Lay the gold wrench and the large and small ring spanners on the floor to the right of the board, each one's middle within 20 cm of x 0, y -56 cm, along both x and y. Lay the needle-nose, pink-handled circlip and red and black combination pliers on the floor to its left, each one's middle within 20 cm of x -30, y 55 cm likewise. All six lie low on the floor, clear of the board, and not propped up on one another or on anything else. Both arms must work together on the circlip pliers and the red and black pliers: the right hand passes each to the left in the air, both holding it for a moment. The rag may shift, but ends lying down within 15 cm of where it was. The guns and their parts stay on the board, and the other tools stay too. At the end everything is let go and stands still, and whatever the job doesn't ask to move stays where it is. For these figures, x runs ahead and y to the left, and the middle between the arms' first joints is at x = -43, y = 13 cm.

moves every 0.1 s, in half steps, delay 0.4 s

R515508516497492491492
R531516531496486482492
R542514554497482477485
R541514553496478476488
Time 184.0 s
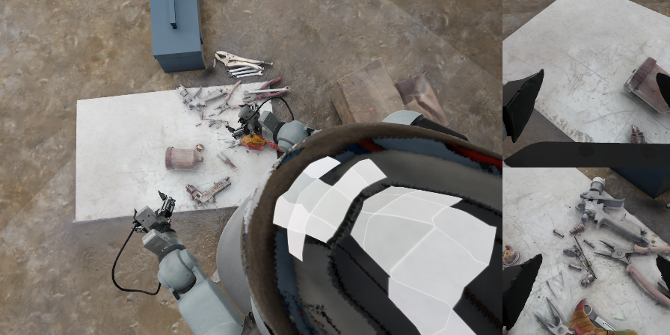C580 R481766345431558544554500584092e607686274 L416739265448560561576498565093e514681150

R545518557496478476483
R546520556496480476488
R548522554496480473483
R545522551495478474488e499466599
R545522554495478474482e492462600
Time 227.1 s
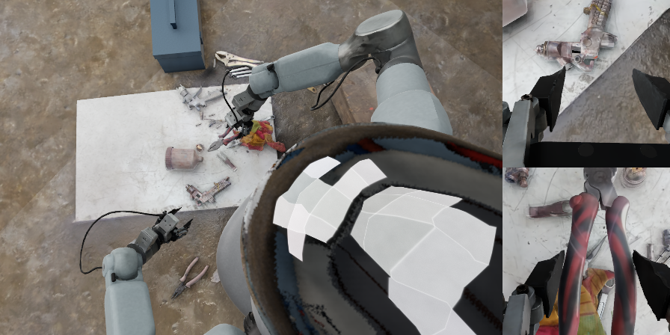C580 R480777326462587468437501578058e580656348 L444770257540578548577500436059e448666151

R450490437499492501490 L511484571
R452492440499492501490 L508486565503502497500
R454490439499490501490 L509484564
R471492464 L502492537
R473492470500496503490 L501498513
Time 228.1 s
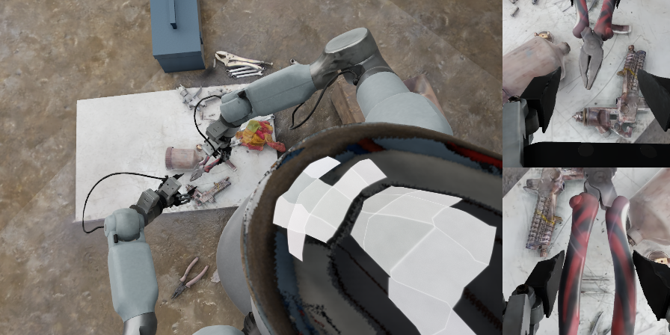C580 R463775301466586463427501569058e566664344 L447764283543575550576500435065e447675167

R483494480
R485494484
R486494486499498501490
R483494486
R485494487499496501490
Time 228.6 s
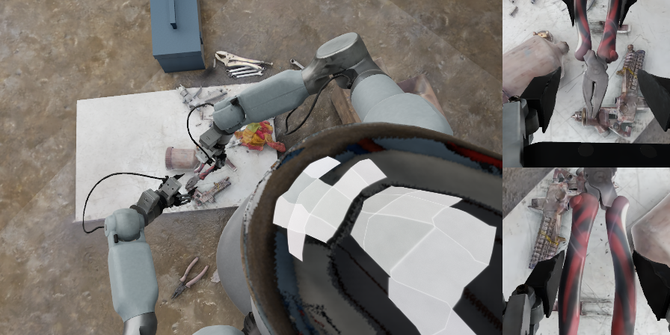C580 R459775296467586462426501567058e561666343 L447764283543576550576500435065e447675167

R487494487
R490494493
R494494497
R494496500
R494496500
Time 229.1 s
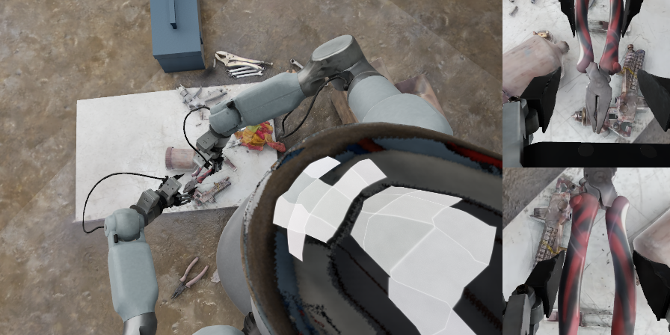C580 R457775293467586461425501566058e559667342 L447764283543576550576500435065e447675167

R496496499
R497496497
R497498497
R497498497
hold
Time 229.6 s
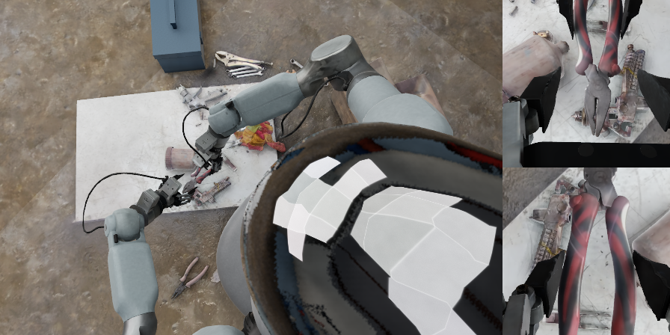C580 R456775293467586461425501566058e558667342 L447764283543576550576500435065e446675167

hold
hold
L508512509
L514524517
L520530520501498499500
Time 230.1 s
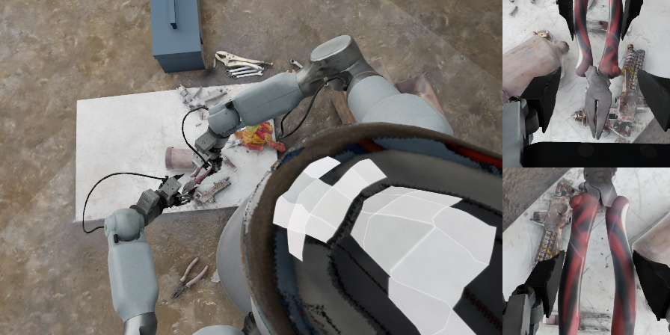C580 R456774292467586461424501565058e558667342 L447764283543576550576500435065e447676168

L515526519
L514524511
L510516507
L507514507
L506512509
L508510509
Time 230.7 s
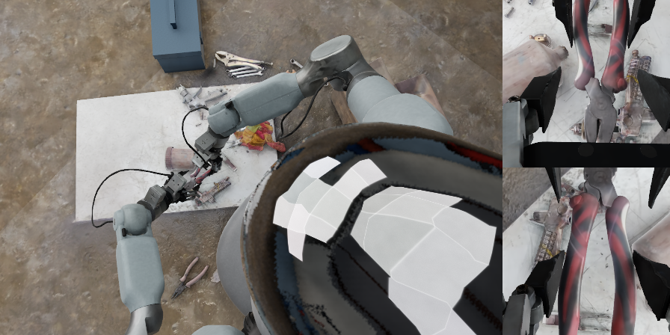C580 R456774292467586461424501565058e558667342 L451770287543575550577500436065e449678171

L504510507
L506510509
L506510509
L503506506
L500504503500498500460
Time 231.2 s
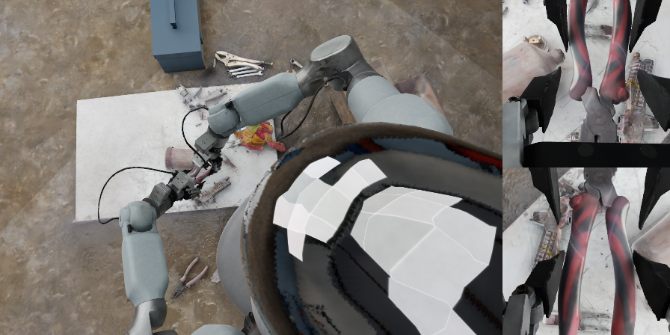C580 R456774292467586461424501565058e558667342 L453773289543575550577499436065e450680173

L499500501500498500460
L500500500500500500460
L500500500500500500460
L500500500500500500460
L500500500500500500460
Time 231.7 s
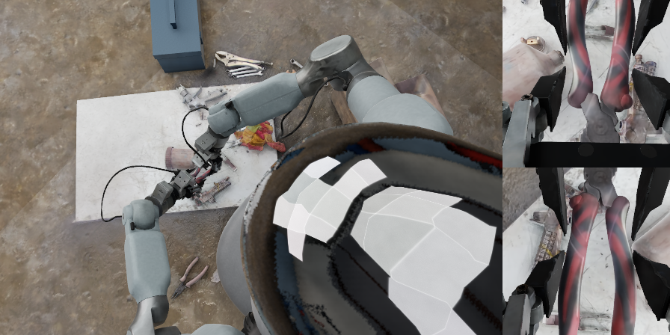C580 R456774292467586461424501566058e558667342 L454775290543575550577499436049e450681175

hold
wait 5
R500500500500500500515
R500500500500500500515
R500500500500500500513
R503504503501500499505
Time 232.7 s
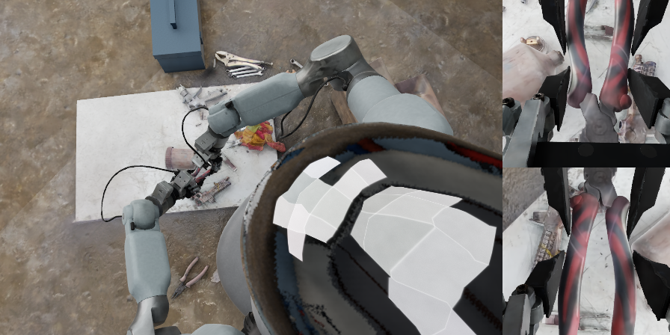C580 R456774292467586461424501566058e558667342 L454775290543575550577499436049e450681175

R503504503
R503502503
R503504503
hold
R511484511
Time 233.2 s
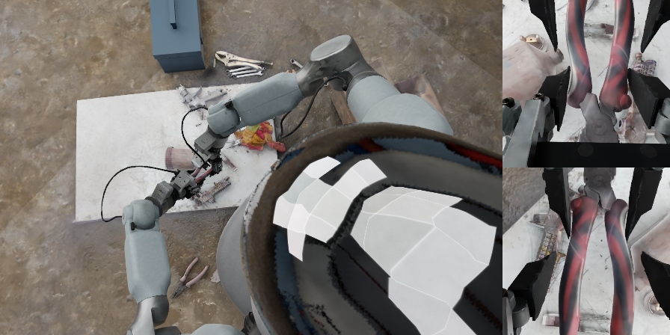C580 R456774292467586461424501565071e558666342 L454775290542576550577499436049e450681175

R518464519
R525466534503506497500 L492500480
R529474538506510494500 L482502459501498501490
R535500541509518489490 L471508439499494501490
R534520543511524483490 L471506436
R539532540511524480486 L472504438500496500490
R539532540510524482490 L468504436
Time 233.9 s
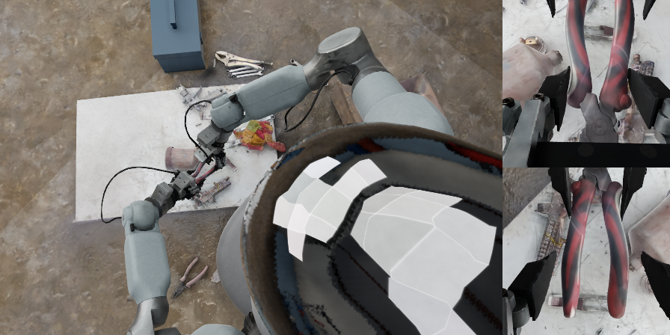C580 R462769298469588464427501568071e563664345 L453775286542575551577500436049e450680172

R536532543510524482487 L469508435499496501490
R538534544511524480490e442434543 L469508435
R539534554514522480487 L471510433500496500490
R542534560517520480491 L468512433500494500490
R543538556516522479487e431450515 L468516430499494501490
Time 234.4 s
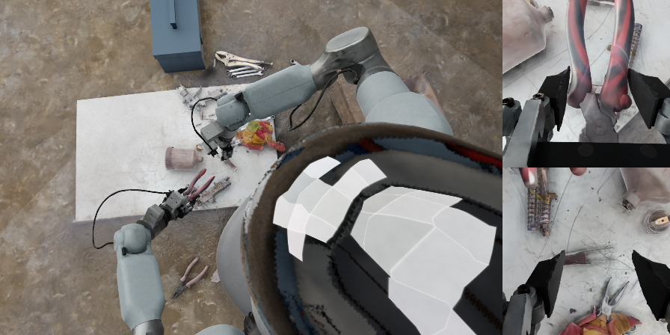C580 R471776309477595479445505583053e563661346 L446777270540575552579499439049e450675161

R541536553516520479491 L470516432
R536532554516520482488 L468516433497496500490
R536530551514520483491 L467518432497494500490
R521518533507510490494 L467520432499494501490
R504506513 L470522432499494501490
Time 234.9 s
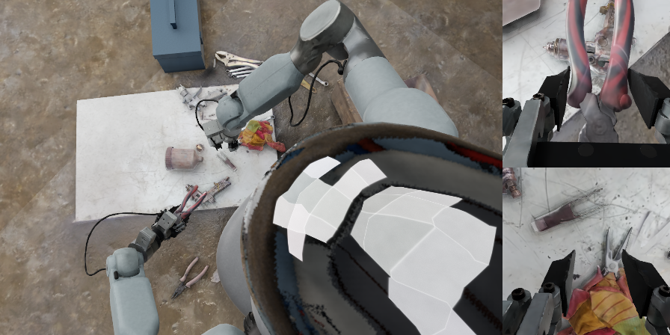C580 R481785321493600494466503594036e549648352 L440779254539575554581500441049e451670153

R499500504e466474500 L470524432497494500490
Re458468500 L468526430
R498498510 L468526430499496501490
R501500504 L465526430499494501490
Re468478495 L468530430497494500490
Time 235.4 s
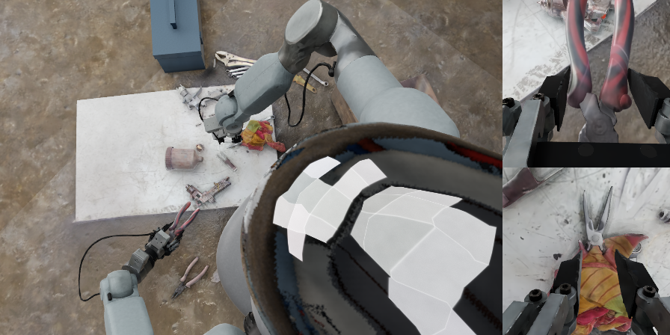C580 R486789326500600498476502597027e541645352 L433783239537575555583500445049e451667148

Re456468495 L468530433497494500490
R497498508 L481520460
R500500506 L483524474
Re462474493 L485532479
Re453468490 L486536472497496500490
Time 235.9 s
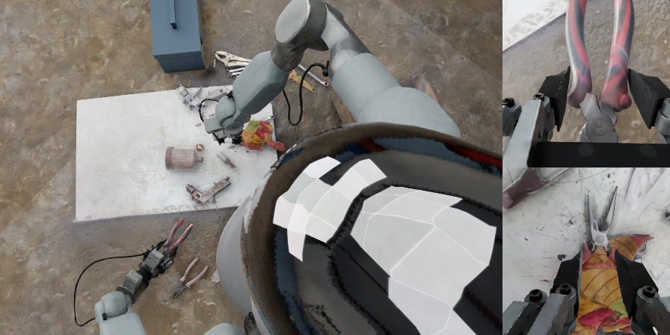C580 R486789327500600499475501597027e535641352 L427789224535575556585500447049e452667148

R499498507 L489524474
L493520484
L494522494
Re463476488 L497522494
Re459476487 L496518490
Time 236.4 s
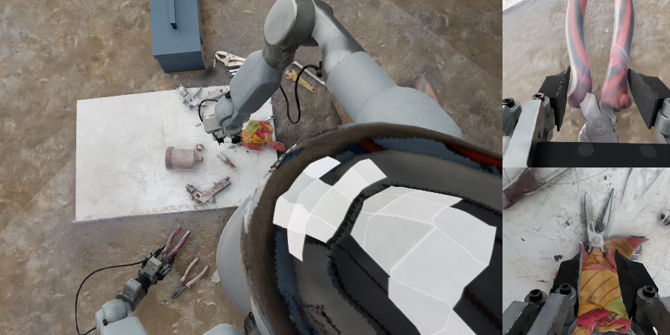C580 R485789327500600500474500597027e528636350 L424796217534575557586499450049e452671153

R499498504 L494516491
L496516493
L497516494
L496514493
Re477488491 L494508491
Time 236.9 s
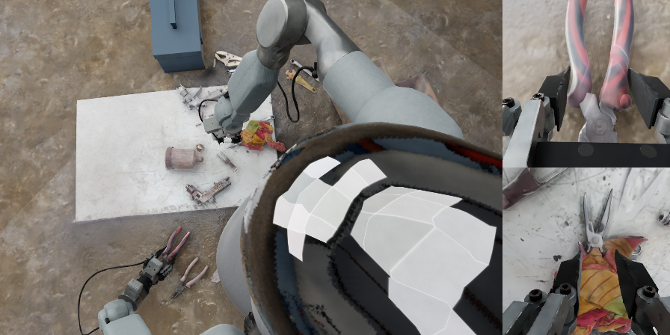C580 R485788328500600500474500597027e524634349 L423800217534575557586499450049e452674158

Re480490491 L496502493
L497500494
L499502496
L499502493
L497502494
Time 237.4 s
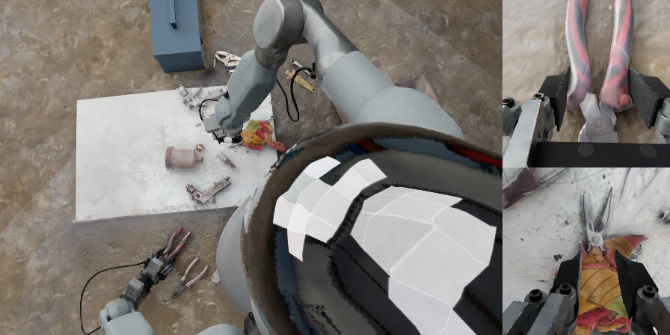C580 R485788328500600500474500597027e523633349 L423803217534575557586499450049e451675161

L499500496
hold
hold
hold
hold
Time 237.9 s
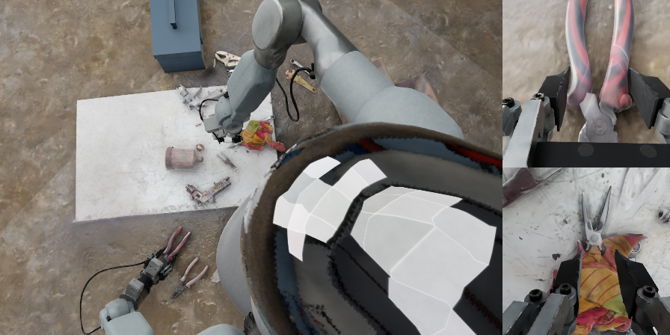C580 R486789328500600500475500597027e522632348 L423803217534575557586499449049e451675161

R499518499500502500500 L500500500500500500516
R500536497 L500500500500500500516
R501542496 L500500500500500500514
R501536499 L500500500500500500506
R500530503503502500500
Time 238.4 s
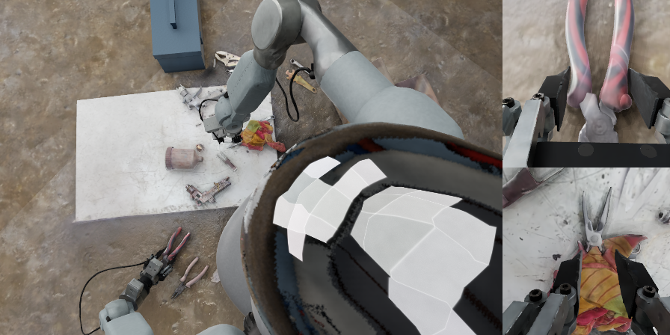C580 R485789328500600500475500597027e522634348 L423803216534575556586499450050e451675160

R501520501
R500516500
R499516501
R500518500
R501518499
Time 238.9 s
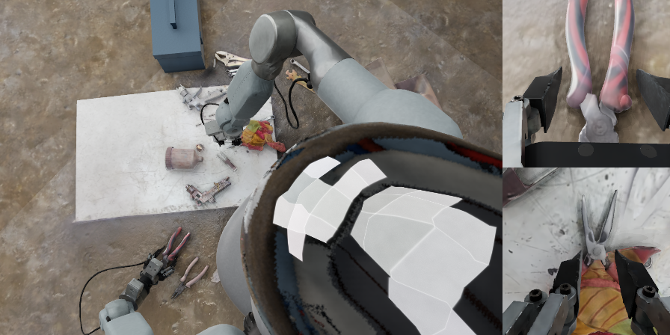C580 R486797327500600500476500597027e520640344 L423803217534575557586499449063e451675160

R500516500
R501514501
R501508501500500500494
R503504500500500500494
R503502500500500500495
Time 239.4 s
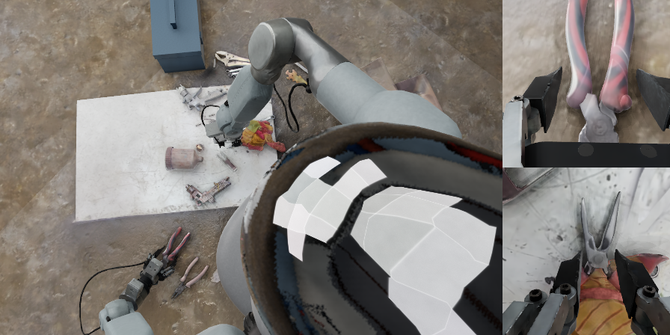C580 R485801327500600500476500597027e520643343 L423803217534575557586499449063e451675160

hold
hold
hold
hold
hold
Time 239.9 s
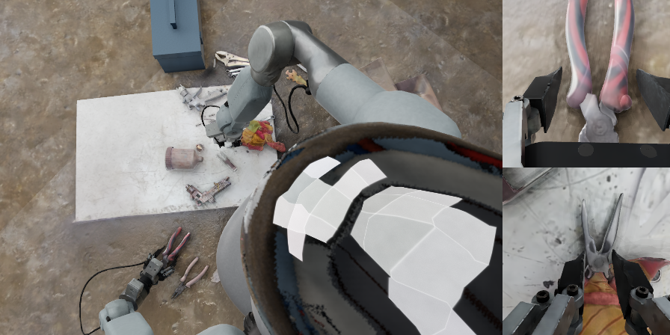C580 R485802327500600500476500597022e520644342 L423803217534575557586499449063e451675160

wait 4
R500500500500500500495
R500500500500500500495
hold
hold
hold
R500500500500500500480
hold
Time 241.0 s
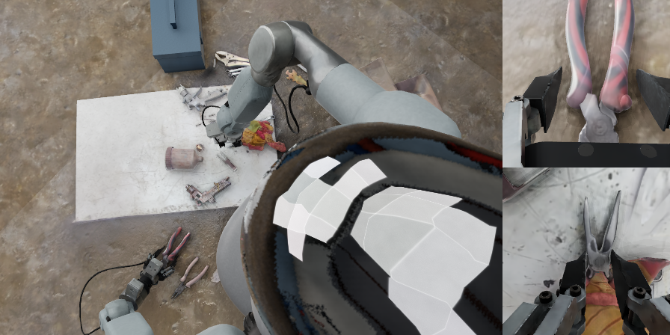C580 R485802327500600500476500597020e520644342 L423803217534575557586499449063e451675160

R500500500500500500481
R500500500500500500481
R500500500500500500481
hold
hold
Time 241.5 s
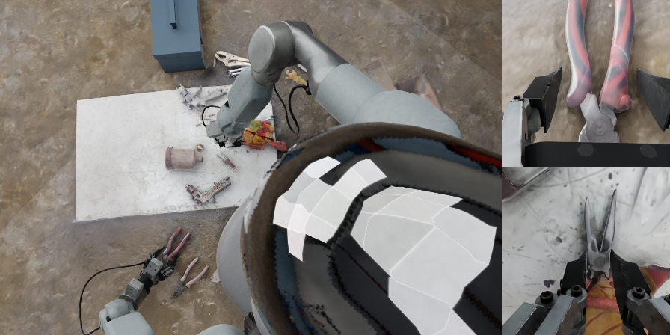C580 R485802327500600500476500597019e520644342 L423803217534575557586499449063e451675160

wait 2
R486492494
R472482486
R459474481
R456474481
R465480484
R477486488
R482488493
R482488493
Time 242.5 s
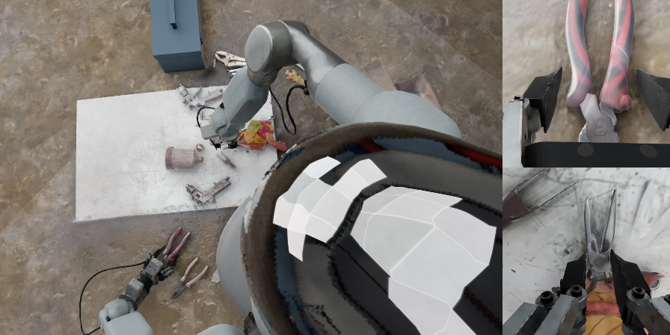C580 R480799324500600500476500597019e518643341 L423803217534575557586499450063e451675160

R479488493
R482490493
R484490496
R483490494
R483490494
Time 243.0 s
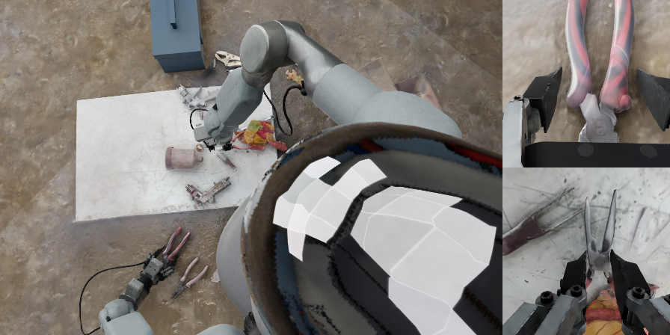C580 R476796322500600500476500597019e515641340 L423803217534575557586499450063e451675160

R487492496
R492494500
R496496501
R496496501
R497498500
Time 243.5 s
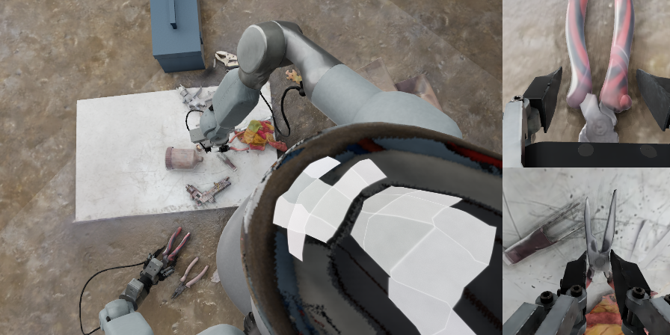C580 R473795320500600500476500597019e514641340 L423803217534575557586499450063e451675160

hold
hold
hold
hold
R482490490 L500480500
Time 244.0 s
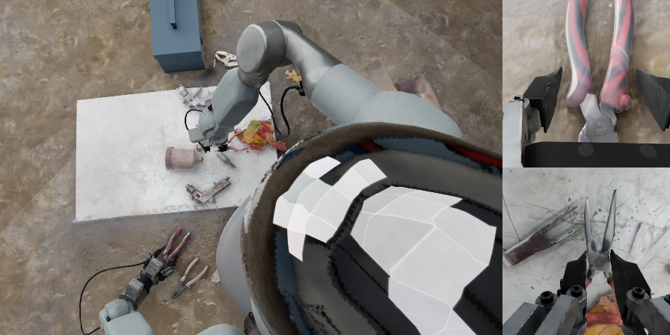C580 R473794321500600500476500597019e514640340 L423803217534575557586499450063e451674158

R465478481 L501458501
R461468480499510501490 L506442511
R472466488501522501490 L514438526
R487468493500530500490 L519442543503496500500
R493468490499534501490 L525450551501490501500
R494472494500536500490 L533462560500488500494
R493476490500534500490 L535468564501488499494
R489478489499534501490 L533470565503490500491
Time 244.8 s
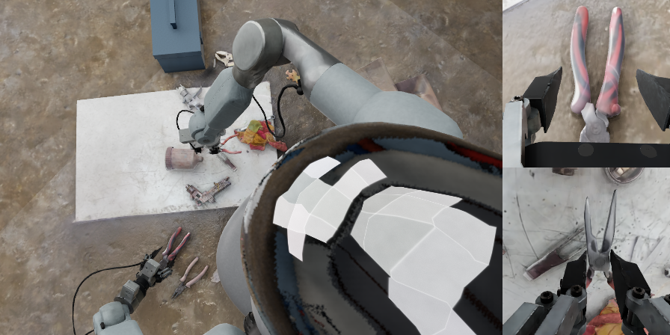C580 R466787316500600500491500600019e513638340 L423790219532576557588499452063e452667147

R490482487499536501490 L531472560500490500494
R487484484500536500490 L532472561500488500493
R489486477500536500490 L531474563500488500495
R483486474499536501490 L532474561500488500493
R482488473499536501490 L532472564500488500495
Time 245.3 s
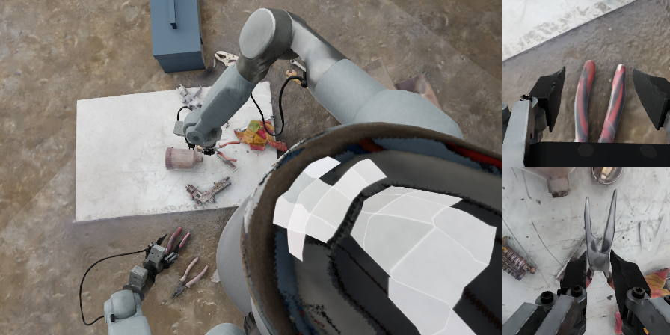C580 R464780315500600501524499597019e517638343 L430783233524577559593499463055e456663140

R479490473500536500490 L536472563501488499494
R479490467500534500490e518544490 L533472565503488500495
R476492467499536501490e527556490 L533474563500488500493
R480496469496538501490 L533474563500488500495
R479496473497538500490 L532472564501486499494
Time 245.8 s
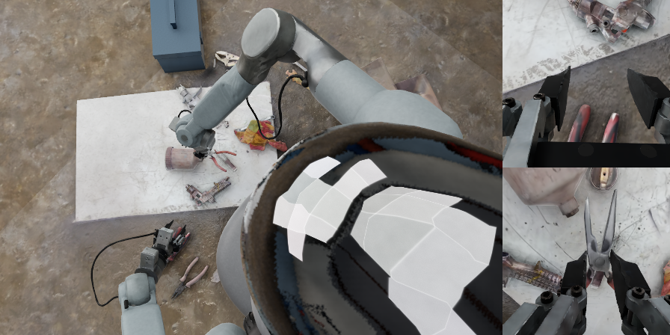C580 R460777310500600501553499585019e518640343 L436778246517578560597499474048e459663139

R478494474500536500490e516552479 L532474561501486499495e531532514
R479496473500534500490e523560475 L531474563500488500493
R485498467497536500490 L529474561500488500495
R492498483500520500490 L519480540503494500500
R497500494e516526490 L518484533503494500495
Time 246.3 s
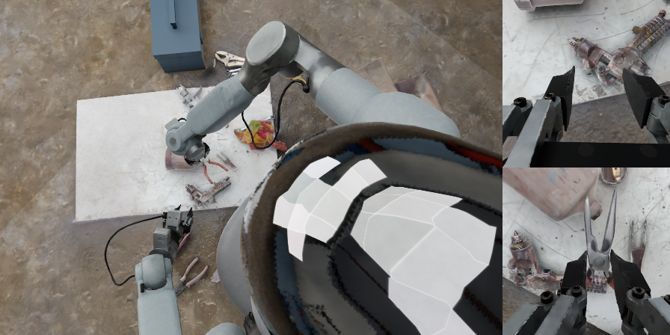C580 R454774303500600501577499563019e520649340 L443772261509579561599499486040e464668140

R503504500e523530492 L515488533499492501500
R504506496 L522484540500494500500
R503504500 L514488526
R503502503 L508490520500496500500
L508492520
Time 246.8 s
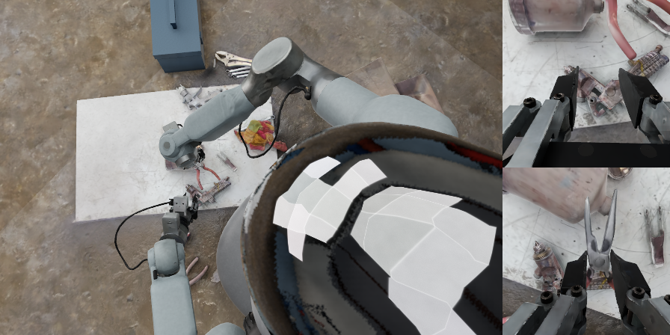C580 R451773299500600501587499549019e523658335 L448768272503579561600500496033e469674144

Re513516496 L511490523501496499500
Re514516494 L507492516
R503502494 L508494514500498500500e491502506
L508494514500496500500e490502507
L508494514
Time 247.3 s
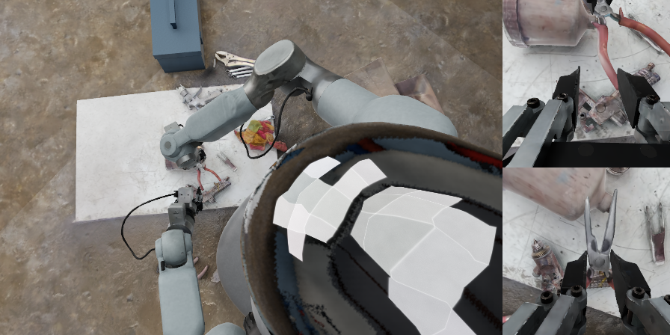C580 R451773299500600501587499548019e525660335 L451765278500579561600500500031e472678147

L507496510
L504496507
L501498504
L501498504
L503498503
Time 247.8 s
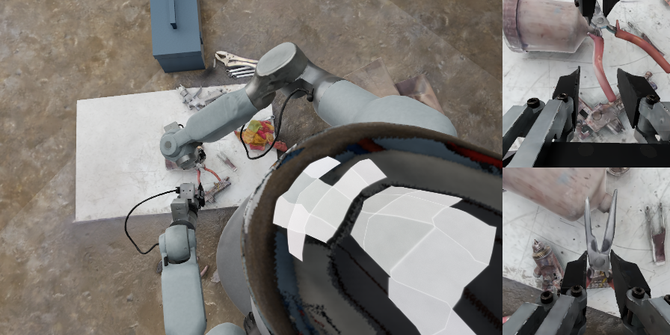C580 R451773299500600501588499548019e526661334 L452764280499579561600500502031e472679149

hold
hold
hold
hold
L501512510
